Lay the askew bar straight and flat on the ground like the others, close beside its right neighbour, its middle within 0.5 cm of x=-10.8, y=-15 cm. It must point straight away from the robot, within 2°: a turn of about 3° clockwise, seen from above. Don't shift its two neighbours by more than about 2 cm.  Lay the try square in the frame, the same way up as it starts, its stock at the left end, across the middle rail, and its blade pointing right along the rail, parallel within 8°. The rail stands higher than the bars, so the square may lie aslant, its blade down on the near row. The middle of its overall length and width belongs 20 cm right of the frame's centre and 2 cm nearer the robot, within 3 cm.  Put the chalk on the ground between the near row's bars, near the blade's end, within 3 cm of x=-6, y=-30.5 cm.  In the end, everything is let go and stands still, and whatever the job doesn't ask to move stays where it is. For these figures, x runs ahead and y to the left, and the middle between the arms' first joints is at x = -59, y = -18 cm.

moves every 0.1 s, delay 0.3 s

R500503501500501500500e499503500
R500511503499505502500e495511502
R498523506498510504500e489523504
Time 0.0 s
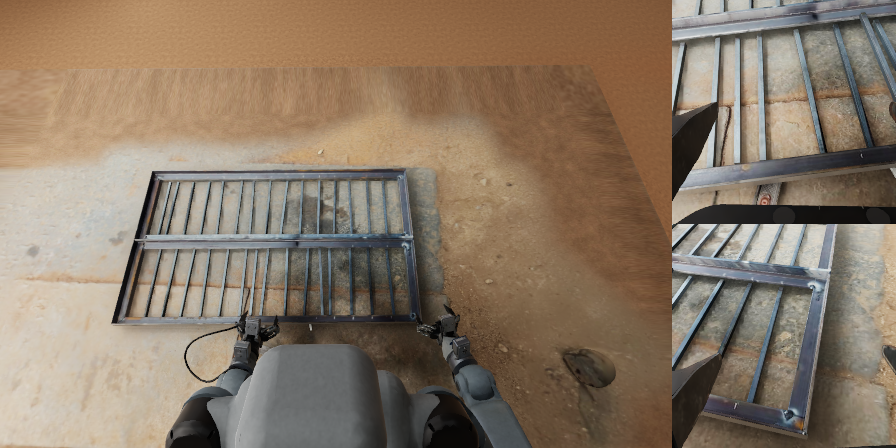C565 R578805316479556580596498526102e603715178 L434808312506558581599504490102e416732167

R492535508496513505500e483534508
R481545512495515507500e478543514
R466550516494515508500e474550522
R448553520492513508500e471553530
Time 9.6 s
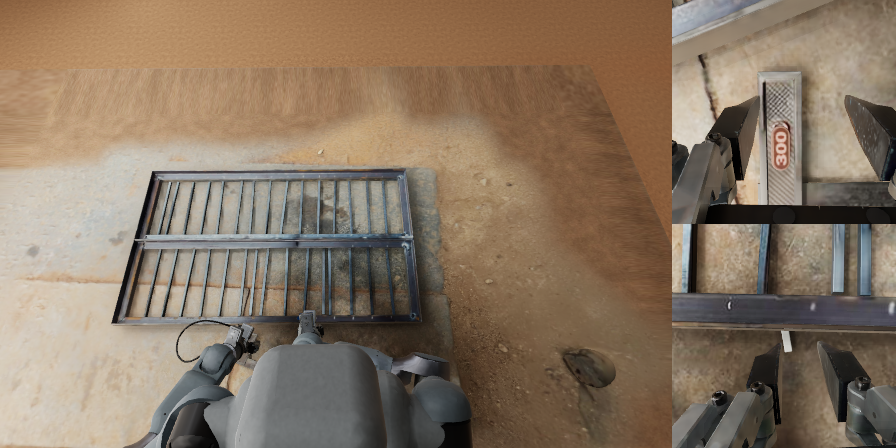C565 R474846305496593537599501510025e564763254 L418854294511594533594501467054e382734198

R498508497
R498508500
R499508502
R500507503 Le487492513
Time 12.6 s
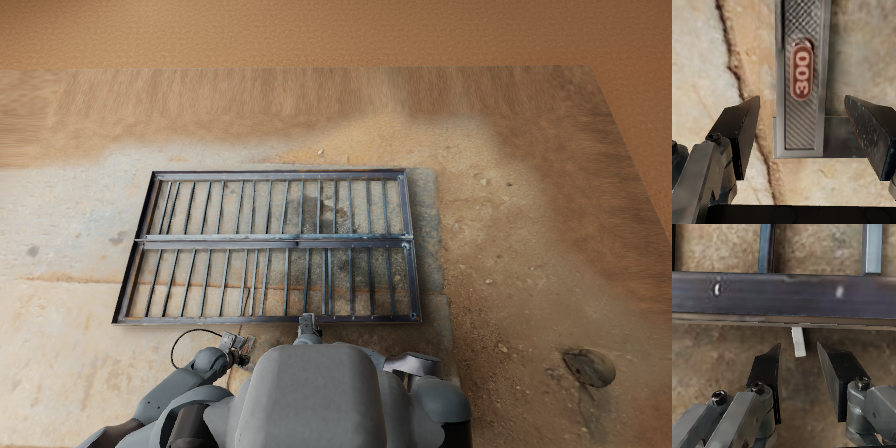C565 R473861306495593535599501511025e559764255 L409860280506598517595500468054e370725209

R500503501500500500474 L500503500500500500460
R499501500500500500474e500499505 L501501500500500500460e498499506
R500500499500500500485e501499505 L501500500500500500460e497498506
R501500500500500500494 L500500500500501500467
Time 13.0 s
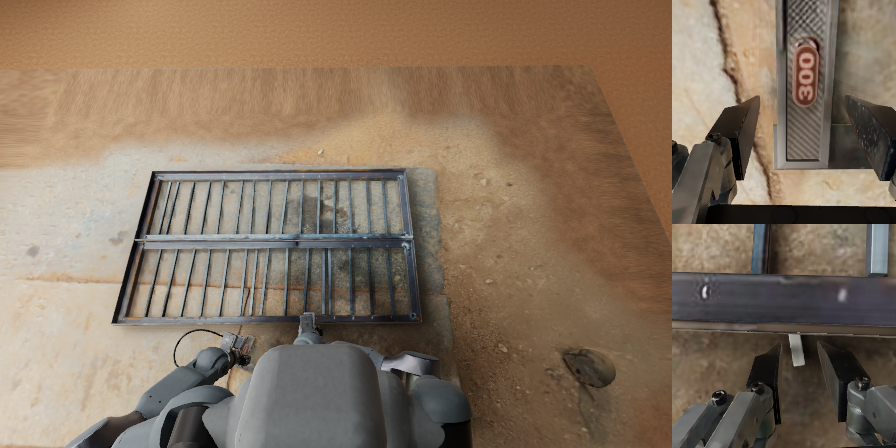C565 R473864307495594535599501511020e558764256 L408863280505598517595501468049e368725213

R502501499500501500494 L500500500500501500467
R502501499500501500494 L500500499500500500467
R501493496 L500491499
R502486494 L500481500
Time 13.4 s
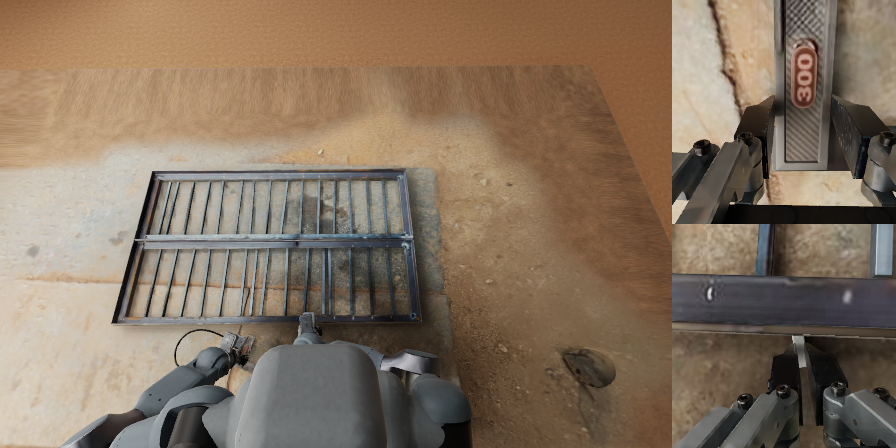C565 R472864307495593536599501511007e559763257 L408863280506598517595500467034e367724214

R499477493 L502472502
R499471494 L503467502e483471512
R497465497 L503466501e482467516
R497462500 L504466502
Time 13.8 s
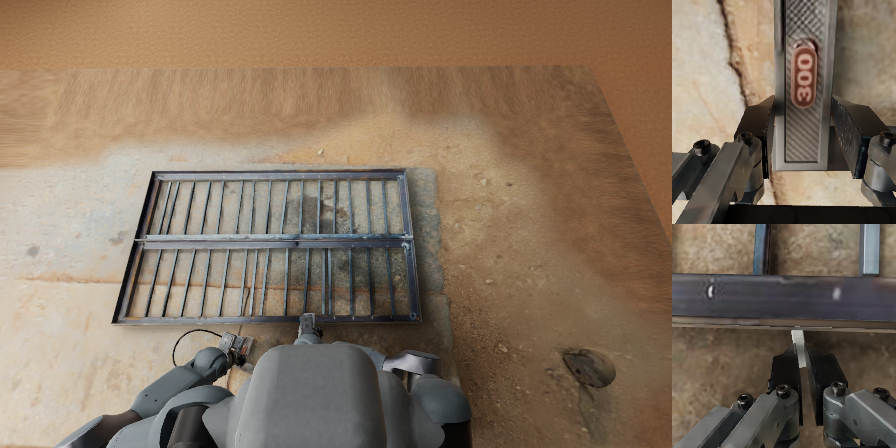C565 R474860306496593536599500511007e560763256 L408859280505598517595501468034e365721214

R497469502 L506471501
R497477503 L504475501
R499489502 L503486501e494484510
R499496501 L503495501e497493507
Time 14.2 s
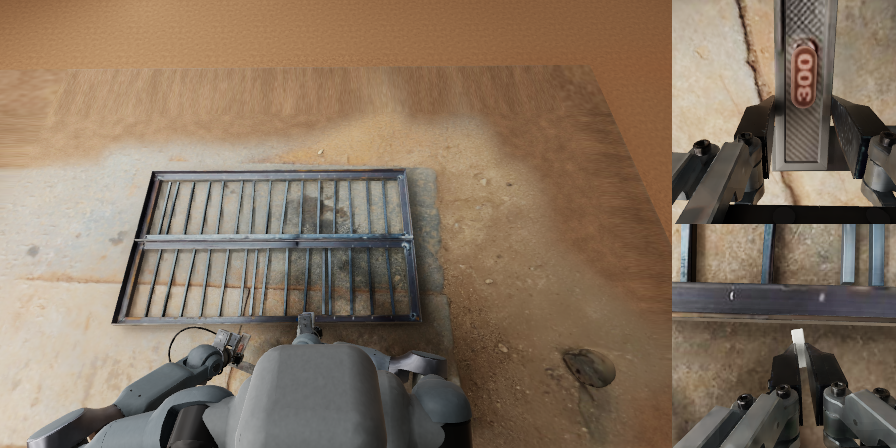C565 R473846305495593535599501511007e563763256 L408844280505598517595501468034e359709219

L502499500
L502499501
L502498501
L502499501
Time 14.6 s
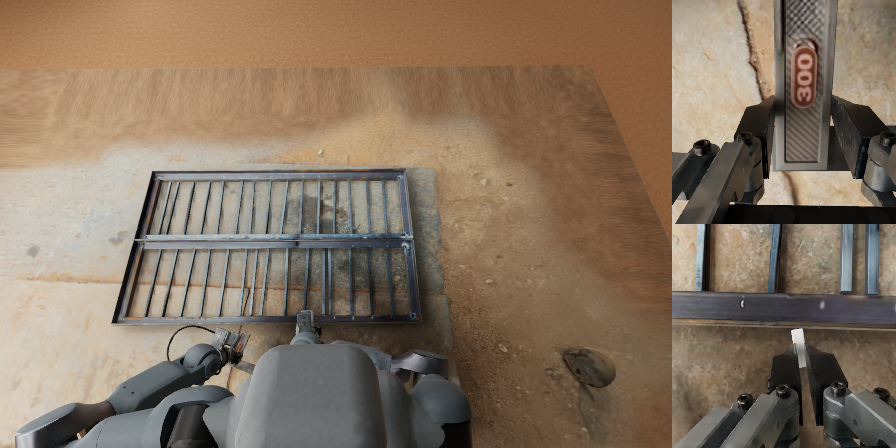C565 R473843305495593536599501511007e563763256 L408841280505598517595501468034e357704221

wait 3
R507500508
R513500516
R519500525
R521499528 Le498496508
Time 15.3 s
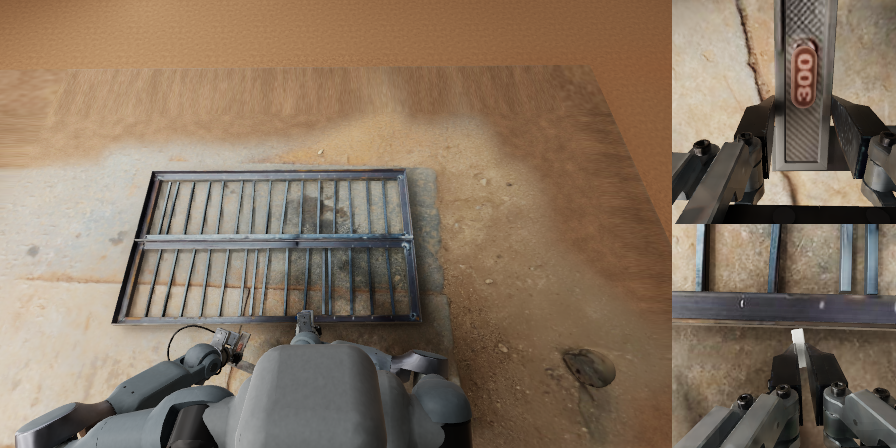C565 R474843306495593535599501511007e565762257 L408841280505598517595501468034e357704221

R521499527 Le498495509
R521499527 L498499500
R521500527
R522500527
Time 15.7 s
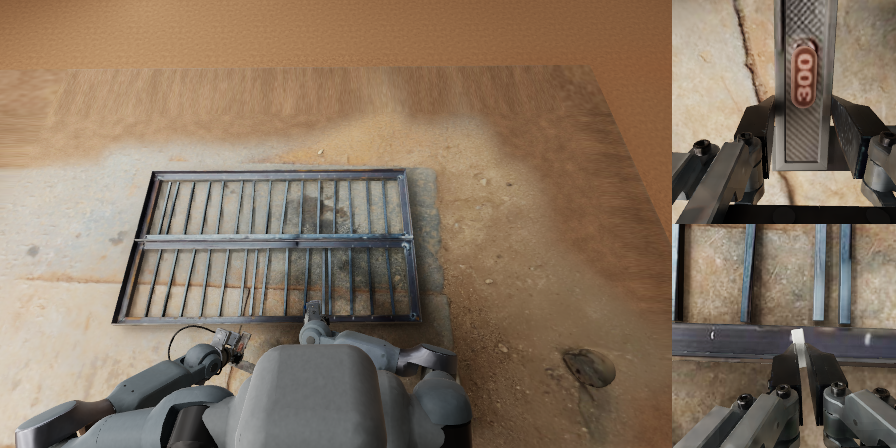C565 R482843316495593535599501510007e570760261 L408841280505598517595500468034e357703222

R522501527
R523501528
R523501527
R523500527e512487517 Le498496508
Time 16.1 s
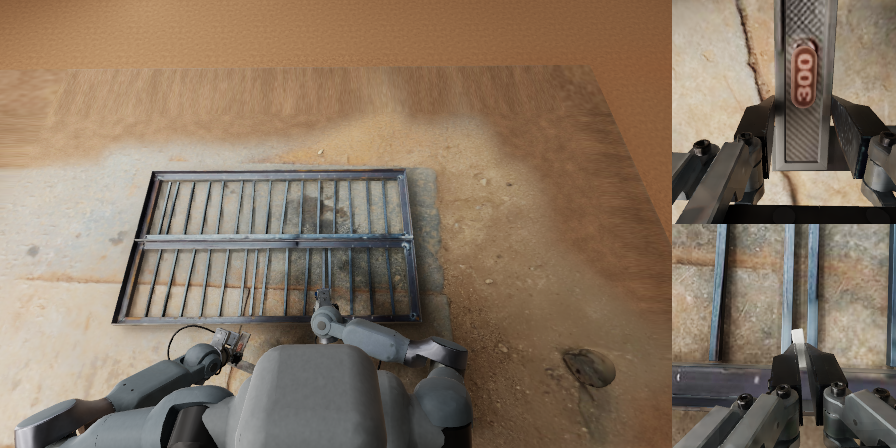C565 R489843325495593535599502511007e575757264 L408841280505598517595500468034e357703223

R523501528e513485519 Le498496509
R523500529
R522501526
R523502526
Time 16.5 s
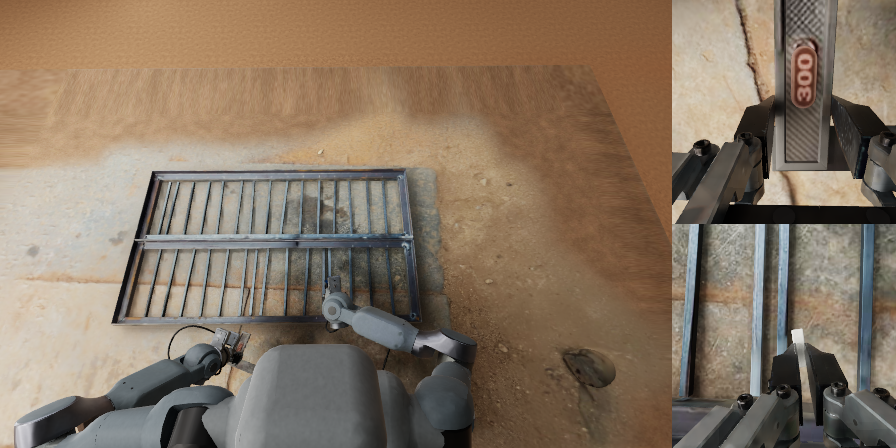C565 R499843338495593535599502510007e580752269 L408841280505598517595501468034e356702225

R524501527
R523503527e508484519 L503500507501499500490
R523506527e507483521 L505500515502499499490
R525506527 L507500516502499499490e501506506
